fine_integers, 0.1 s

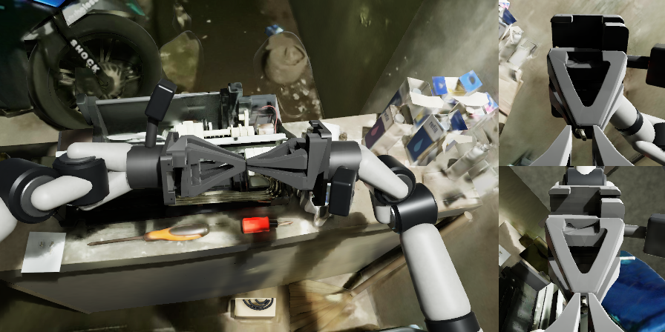R 439 -19 278, 0 100 0, 64 0 77, 4. L 441 7 276, 0 -100 0, -76 0 65, 12. Camera 212 35 713, 46 -9 -88, -7 -100 7
43883,-1871,27847,-6612,-18241,-18196,421,44132,651,27633,14621,-6774,6795,1166

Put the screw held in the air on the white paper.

43880,-1871,27840,-6612,-18241,-18194,0,43907,469,27640,14580,-6805,6738,1139
